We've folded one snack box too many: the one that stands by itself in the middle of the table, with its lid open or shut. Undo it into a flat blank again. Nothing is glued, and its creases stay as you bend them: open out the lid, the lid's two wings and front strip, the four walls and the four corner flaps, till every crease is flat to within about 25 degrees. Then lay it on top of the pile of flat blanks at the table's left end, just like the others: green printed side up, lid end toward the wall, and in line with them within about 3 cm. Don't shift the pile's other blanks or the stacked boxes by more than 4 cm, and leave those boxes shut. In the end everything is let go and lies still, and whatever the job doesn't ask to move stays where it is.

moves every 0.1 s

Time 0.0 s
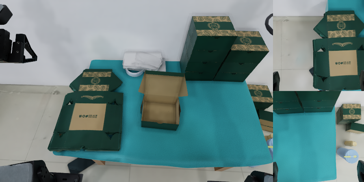C557 R595577316505587550600500490098 L418579330506590544600496496098

R491507499499494500500
R482514497499489499500
R464526494498478498488
R451530491499470498488
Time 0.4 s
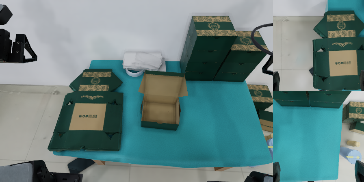C557 R591583316501589546600499499093 L418579330506590544600496496098

R444534489499465498485
R443535490499463498491
R443537489499462498487
R444537489499462498491
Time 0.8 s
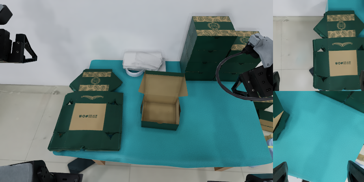C557 R573596314487590541593498536074 L418579330506590544600496496098

R444537488498462498487
R443537488498462499491
R443538487498463499488
R444541487497463499491
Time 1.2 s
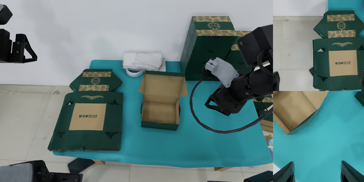C557 R552610312473592529569497573055 L418579330506590544600496496098

R445542487496463498487
R445542486496462498491
R448539486496464499489
R452536486496466499493
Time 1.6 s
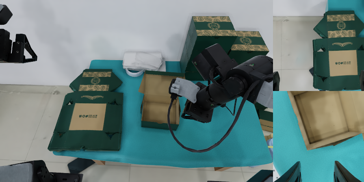C557 R535624310468594514537499593040 L418579330506590544600496496098

R462528488497473500493
R469522489497477500500
R481511492498485501500
R488504496499491502500
